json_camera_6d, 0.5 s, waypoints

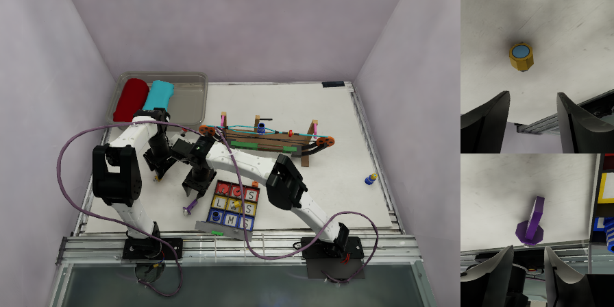R -127 144 923, -15 55 82, 89 43 -12, 31. L -272 64 975, 0 61 79, 68 59 -45, 47. Camera 944, -2 -50 -86
{"right": {"position": [-0.127, 0.144, 0.923], "rotation": [0.419, -0.719, 0.555, 0.895, 0.431, -0.118], "gripper": 0.031}, "left": {"position": [-0.272, 0.064, 0.975], "rotation": [0.737, -0.535, 0.413, 0.676, 0.585, -0.448], "gripper": 0.047}}

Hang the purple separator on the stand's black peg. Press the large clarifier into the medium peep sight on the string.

{"right": {"position": [-0.125, 0.147, 0.931], "rotation": [0.614, -0.583, 0.532, 0.783, 0.533, -0.321], "gripper": 0.031}, "left": {"position": [-0.274, 0.062, 0.991], "rotation": [0.725, -0.504, 0.469, 0.680, 0.631, -0.374], "gripper": 0.048}}
